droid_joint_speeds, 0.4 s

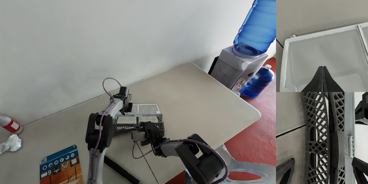R joints 34 105 40 30 0 -70, 369 15 61, 68 45 -58, 64 1 77, 89. L joints -12 134 107 -39 0 0, 536 118 51, 39 -9 -92, -20 -98 1, 0. Camera -42 17 874, 67 2 -74, 0 -100 -2

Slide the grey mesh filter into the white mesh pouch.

[-0.08, 0.21, 0.26, 0.03, -0.05, -0.10, 0.00, 0.00, 0.00, 0.01, -0.01, 0.01, 0.00, 1.00]
